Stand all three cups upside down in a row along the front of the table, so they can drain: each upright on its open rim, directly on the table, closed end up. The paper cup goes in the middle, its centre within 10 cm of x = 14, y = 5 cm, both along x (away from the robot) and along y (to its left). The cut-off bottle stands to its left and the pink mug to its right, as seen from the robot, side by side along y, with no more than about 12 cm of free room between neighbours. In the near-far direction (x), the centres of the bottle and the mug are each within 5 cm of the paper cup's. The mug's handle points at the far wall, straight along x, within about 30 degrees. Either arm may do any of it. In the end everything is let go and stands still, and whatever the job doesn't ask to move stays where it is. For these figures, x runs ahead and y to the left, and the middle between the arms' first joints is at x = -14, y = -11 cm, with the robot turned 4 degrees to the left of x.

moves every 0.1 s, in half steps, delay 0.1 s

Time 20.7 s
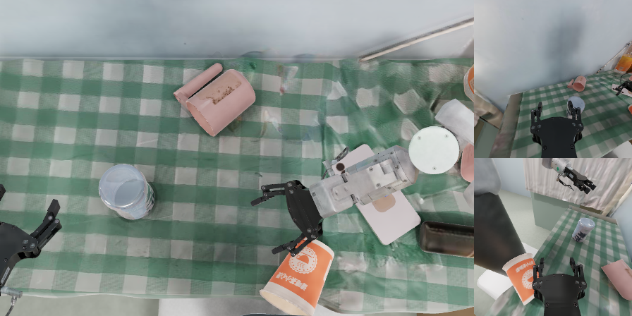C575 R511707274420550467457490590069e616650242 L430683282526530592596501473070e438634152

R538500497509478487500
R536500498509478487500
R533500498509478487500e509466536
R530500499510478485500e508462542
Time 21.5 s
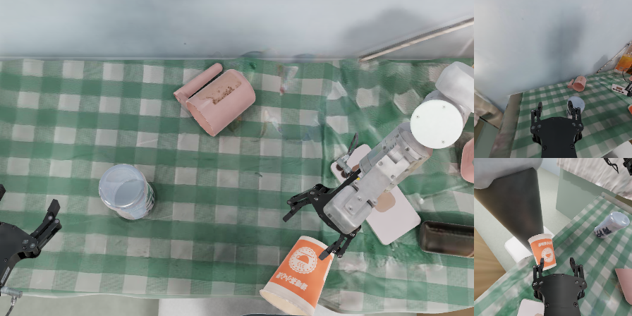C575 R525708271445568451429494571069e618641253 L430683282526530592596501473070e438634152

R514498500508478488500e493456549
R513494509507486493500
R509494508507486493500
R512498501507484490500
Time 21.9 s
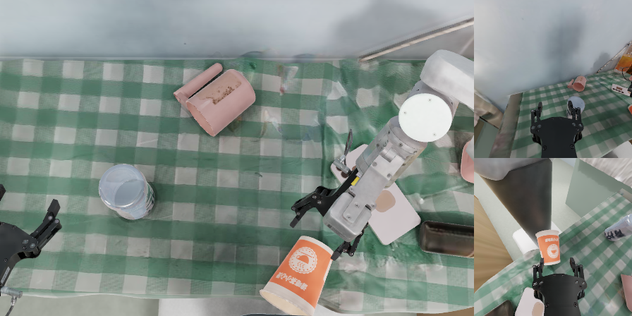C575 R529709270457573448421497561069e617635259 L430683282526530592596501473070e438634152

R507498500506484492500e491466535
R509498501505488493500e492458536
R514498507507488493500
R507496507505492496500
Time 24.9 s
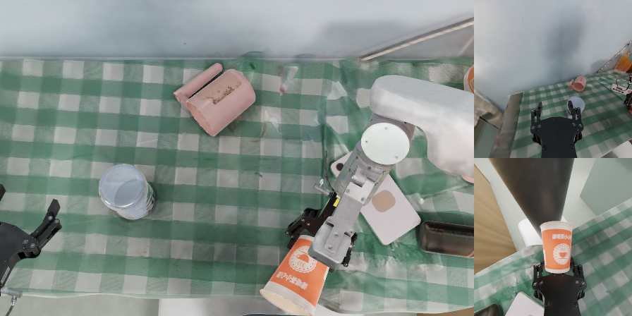C575 R529725266470578445412500548066e607631270 L430683282526530592596501473070e438634152

R500500500500500500494
R500500500500500500494
R497460505511494502494
R494418513521488505504
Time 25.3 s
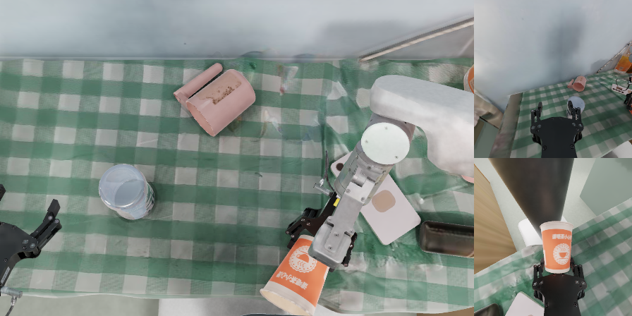C575 R529724266470579446412499547066e608630270 L430683282526530592596501473070e438634152

R494434513515490506500
R500476510506496502500
R503500502
hold
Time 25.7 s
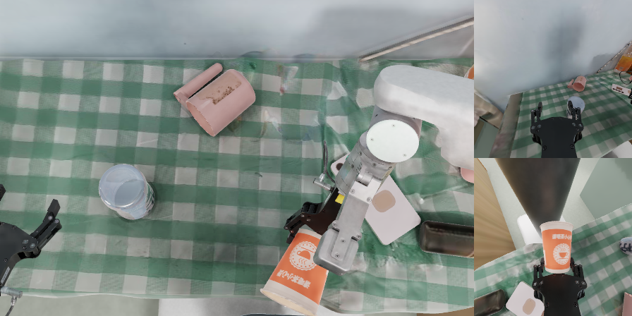C575 R528715267471582451410494543066e611625271 L430683282526530592596501473070e438634152

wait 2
R486474524514492505500
R472450548528484509500
R459440559533480513500
R459446559534478511500
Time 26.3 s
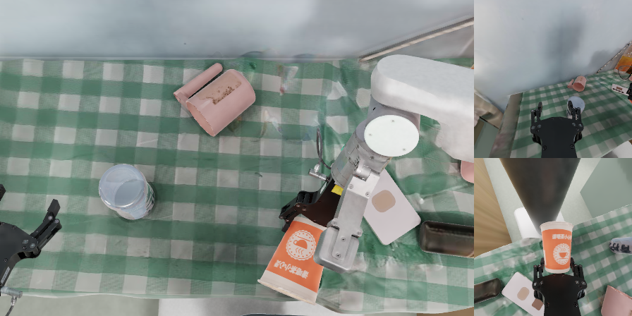C575 R525710273472587459407486535066e611622272 L430683282526530592596501473070e438634152

R455456554532478510500e480462525
R452462552531478512500e477466526
R454474549532478510500
R455480544532478510500
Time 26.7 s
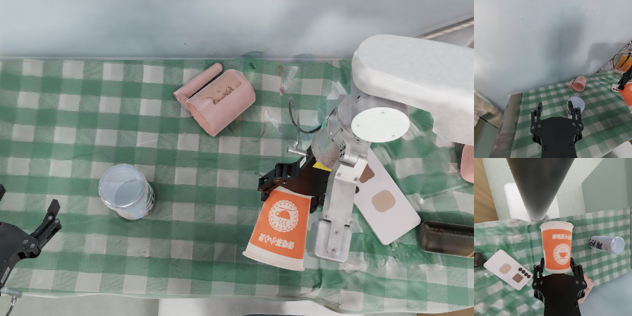C575 R518703283471592473405475518066e608616276 L430683282526530592596501473070e438634152

R452486538532478510500
R453490536531478512500
R454492529531478512500
R457494524532480510500
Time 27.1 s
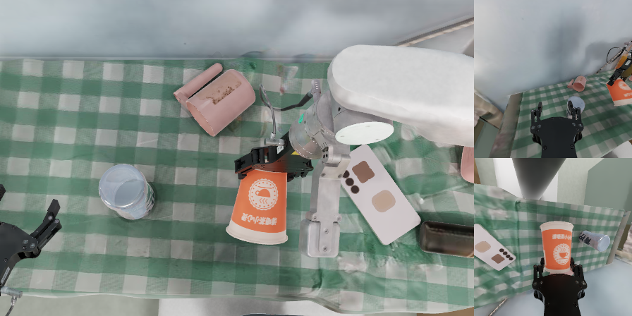C575 R508700294466594493406466494066e603614279 L430683282526530592596501473070e438634152

R455496513529480510500
R455500505529478510500
R458502493529478510500
R461504478528478509500
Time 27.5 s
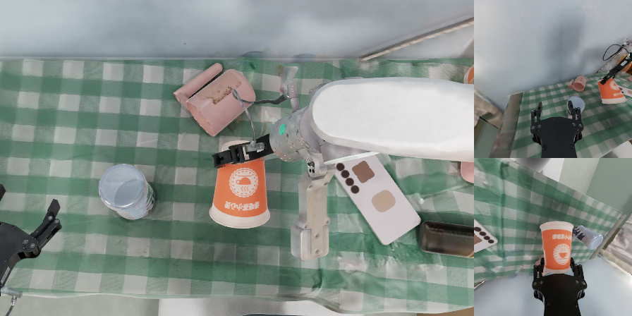C575 R499699299459591510411463472066e601615280 L430683282526530592596501473070e438634152

R467506470528478509500
R472506464529478510500
R478508461528480509500
R481510460528480509500
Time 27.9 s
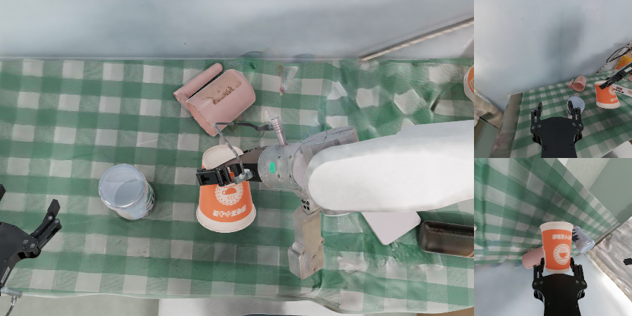C575 R493699295451584524420467450066e600617280 L430683282526530592596501473070e438634152

R484510467528478509500
R485512465528478509500
R488514472528480509500
R489518470528480509500
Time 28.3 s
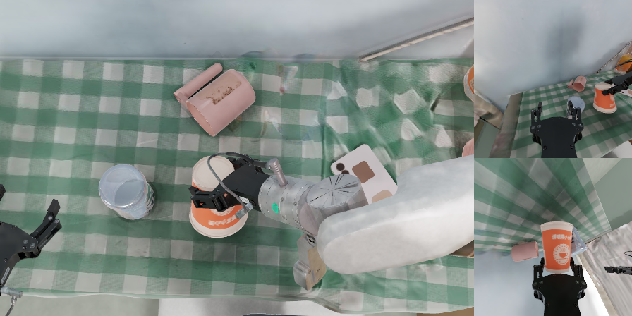C575 R490701291441573534431476432066e600619279 L430683282526530592596501473070e438634152

R493522478528480509500
R498526482526478508500
R501528491529480508500
R503526495529482508500e506526487
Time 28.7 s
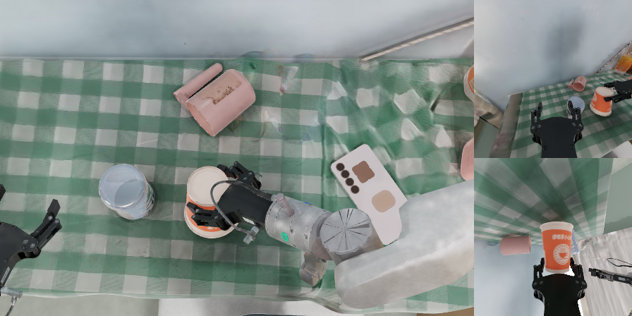C575 R488703288432562539442486420066e600622278 L430683282526530592596501473070e438634152

R503520492515488503500e508522488
R505520496508494503500
R501514498511492505500
R504518498511494502500
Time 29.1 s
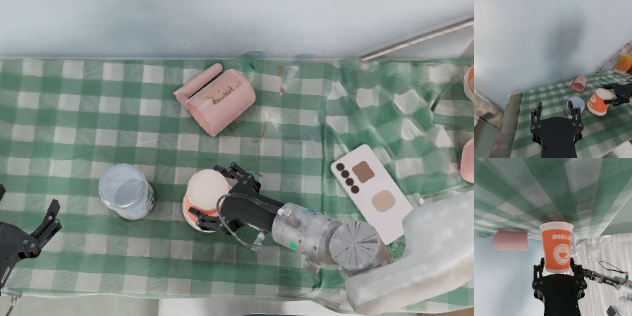C575 R488706288425552540452497413066e600626277 L430683282526530592596501473070e438634152

R502518497
R499518497e506520487
R499514497e509520487
R504508498
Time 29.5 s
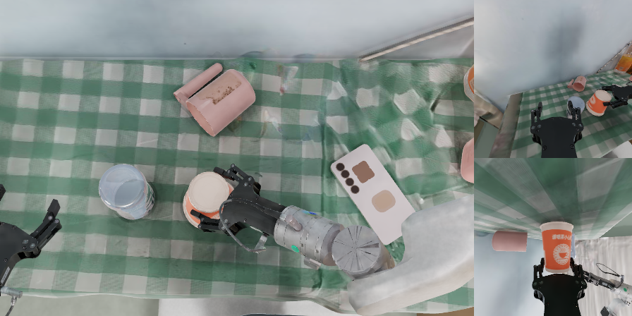C575 R488709288423550540454501411066e600628276 L430683282526530592596501473070e438634152

R503504499
hold
hold
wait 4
R500500500500500500514
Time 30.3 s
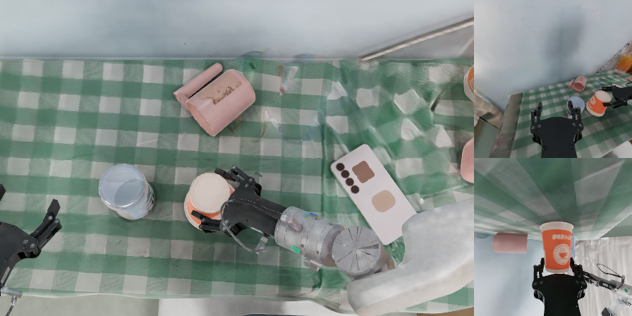C575 R488710288423550541453500412066e601630275 L430683282526530592596501473070e438634152

hold
hold
hold
hold
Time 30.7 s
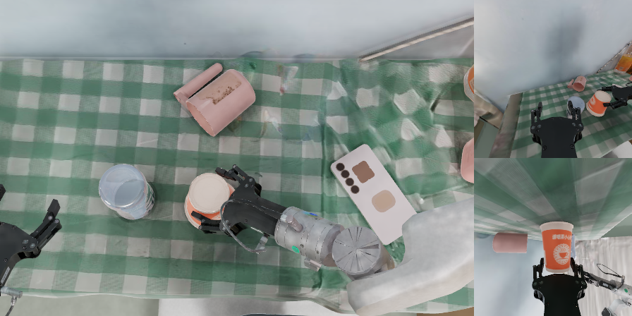C575 R488710288423550541453500412069e602629275 L430683282526530592596501473070e438634152

hold
R515474493
R527450485
R529442486
R526448491
R514470497e527486489
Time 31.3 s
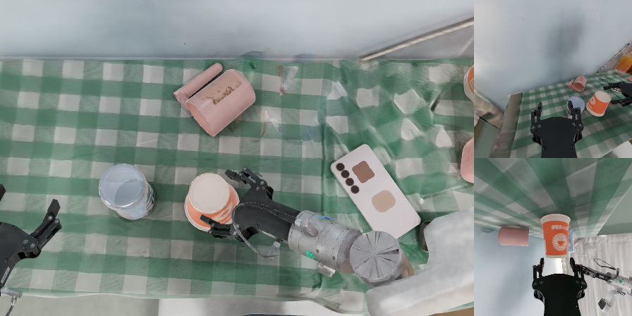C575 R492702285423550540453500412069e607625274 L430683282526530592596501473070e438634152

R504488501e514498490
hold
R498498496
R498498496
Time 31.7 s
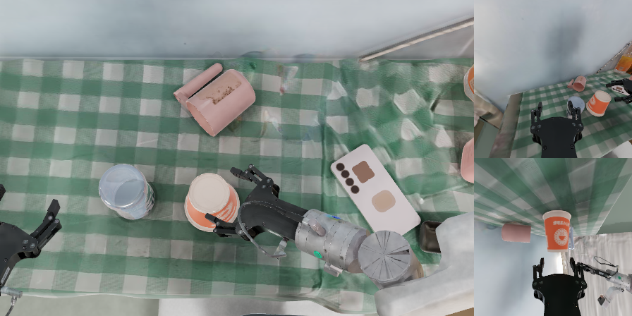C575 R494699285424550541453500412069e610623272 L430683282526530592596501473070e438634152

R498498496
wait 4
L517506524496502502500
L536510547493504507500
L550504561494506508500
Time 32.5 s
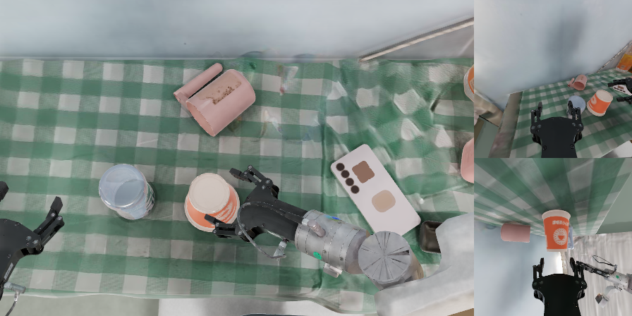C575 R494699285423550541453500412069e610623272 L432685285525533591596502473070e436636153

L535498541498506503500
L535498541498506503500
L538508550493504507500
L550504561494506508500
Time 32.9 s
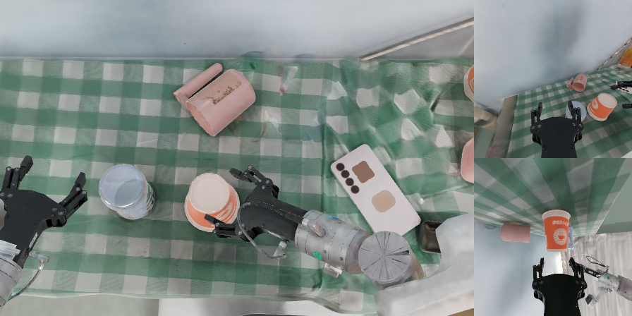C575 R494699285423550541453500412069e610623272 L439687294526538589595505470070e431642159

L535498541498506503500
L536498539497506505500
L542508548493504507500
L550502554495506507500
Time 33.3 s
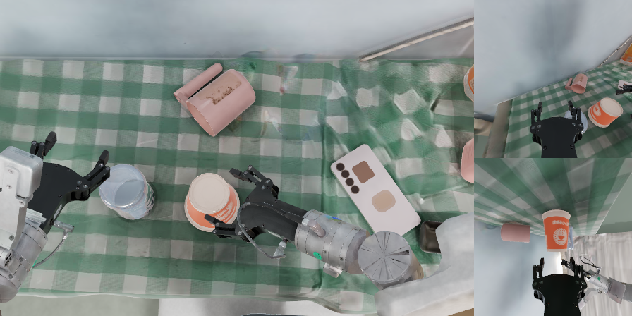C575 R494699285423550541453500412069e610623272 L446689303526544586594508467070e426649168

L555502550494508508500
L559508548490508510500
L550504540493506507500
L552502538494506508500
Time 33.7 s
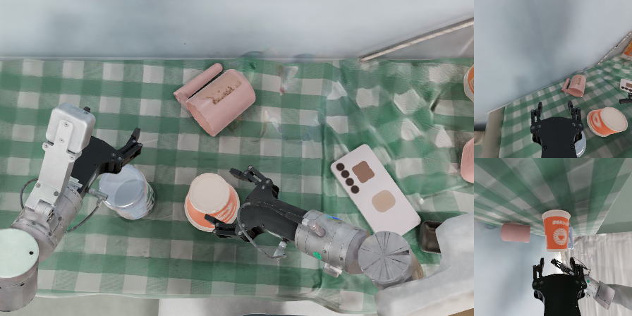C575 R494699285423550541453500412069e610623272 L456691312527551581592511463070e423658181

L557510537490506510500
L544502528494506505500
L544500528494506505500
L550510530490508510500
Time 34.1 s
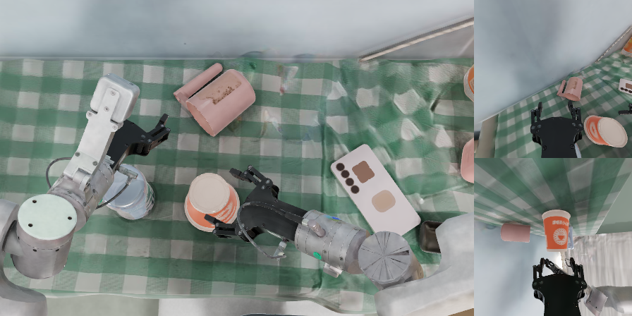C575 R494699285423550541453500412069e610623272 L465693317526558577590514459070e423665193

L561506535489510512500
L557506534489508512500
L553506532490508510500
L551508528489508512500
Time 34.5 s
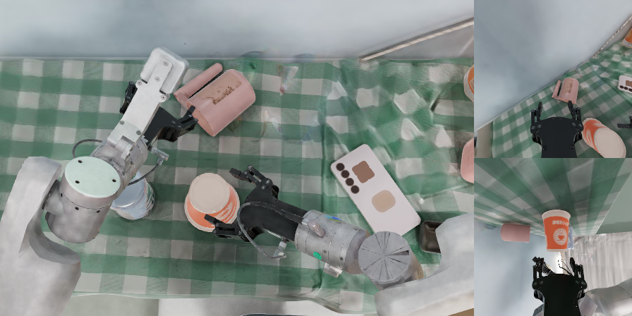C575 R494699285423550541453500412069e610623272 L475696323525567570586517453070e425669209

L546510525488508511500
L546508525488508511500
L539512522489508512500
L527514521488506518500e431428632
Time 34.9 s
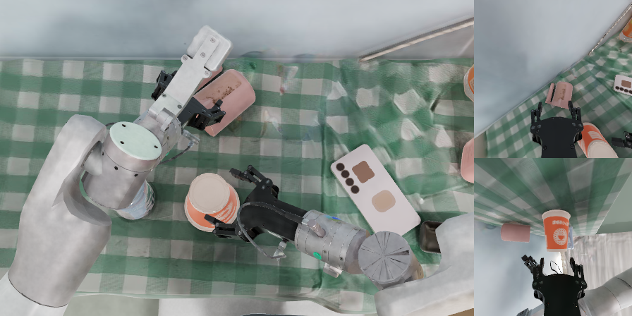C575 R494699285423550541453500412069e610623272 L485699326525574562583517447070e425669225

L521516519486508520500e454428626
L520518521485508521500e477436615
L516514523489508519500
L520512516490508515500
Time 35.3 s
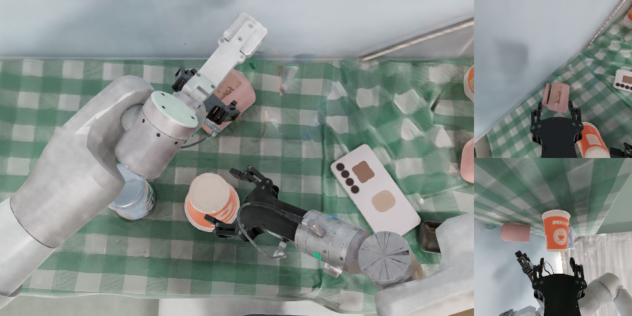C575 R494699285423550541453500412069e610623272 L490703328520582554579519442070e417658245

L521512512488508514500
L520510514490508515500
L519508515491508513500
L518508512489508512500
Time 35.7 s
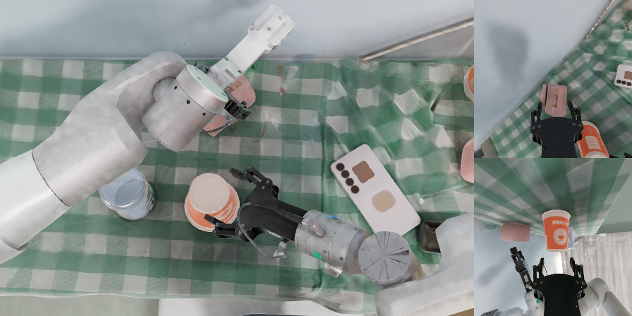C575 R494699285423550541453500412069e610623272 L495706330514589544573521435070e420649260

L514508512488506514500e523446562
L513506514491506513500
L505500513496504509500
L507502507495504507500e516464530
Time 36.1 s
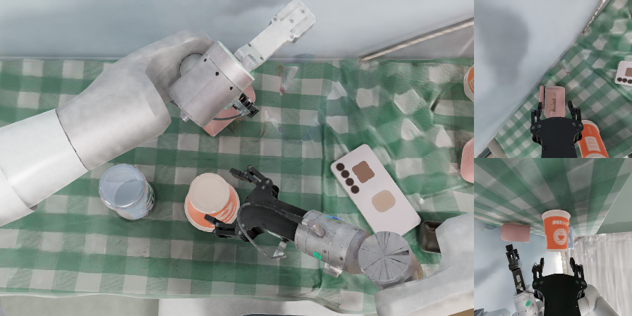C575 R494699285423550541453500412069e610623272 L498708331508593536568521430070e425641270

L507506505493506507500e519462532
L507502507494506508500
L507504507494504508500
L509506504495502507500e522468525
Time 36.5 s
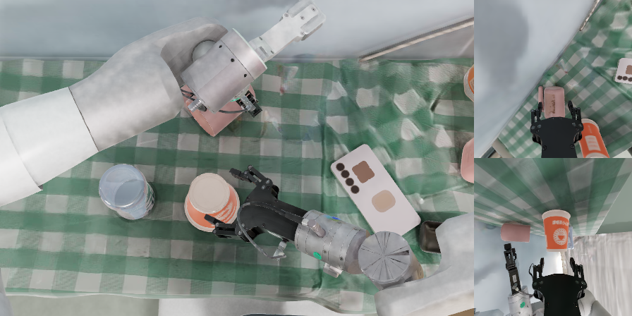C575 R494699285423550541453500412069e610623272 L499709332505595531565521427070e428635275

L507504505
L503500507
Le503488507
Le501490506
